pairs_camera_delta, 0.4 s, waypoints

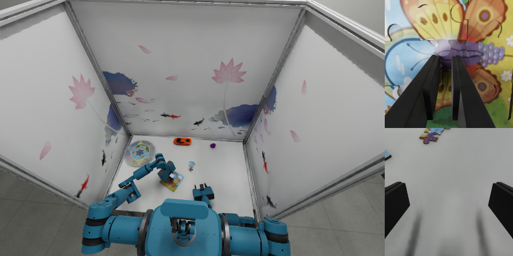R 62 457 1234, -14 -18 97, 99 -12 12, 72. L -179 424 1313, 20 74 64, -58 62 -53, 10. Camera 1294, 1 -65 -76

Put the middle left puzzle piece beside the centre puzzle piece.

R: position x=+0 y=+0 z=+0 | L: position x=+2 y=-4 z=-5 rotation rx=-0.1 ry=-0.1 rz=+0.1 grip=-8
